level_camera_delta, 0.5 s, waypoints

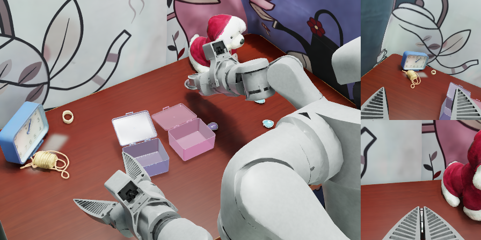R 36 934 1184, -39 57 72, 88 0 47, 4. L -154 823 716, -54 35 76, 69 -33 64, 119. Base. Camera 1004, 0 68 74, 100 0 0

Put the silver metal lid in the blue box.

R434472353511480506496 L500500500 B500500500
